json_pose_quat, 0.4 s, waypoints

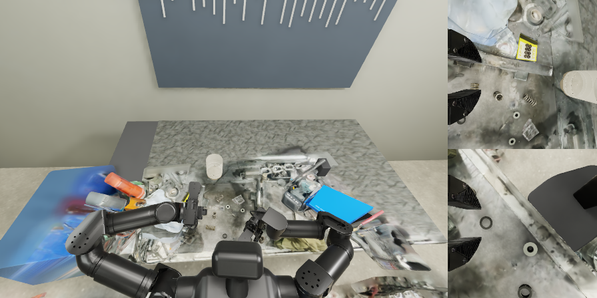R 302 -125 54, 1 0 -100, 62 79 0, 41. L 363 159 230, 45 -6 -89, -9 -100 2, 40. Camera -96 62 1199, 67 -3 -74, -1 -100 3
{"right": {"position": [0.302, -0.125, 0.054], "rotation": [0.003, 0.328, 0.945, 0.000], "gripper": 0.041}, "left": {"position": [0.363, 0.159, 0.230], "rotation": [0.022, 0.971, -0.041, 0.234], "gripper": 0.040}}

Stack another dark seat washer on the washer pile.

{"right": {"position": [0.299, -0.125, 0.011], "rotation": [-0.002, 0.366, 0.931, -0.003]}, "left": {"gripper": 0.041}}
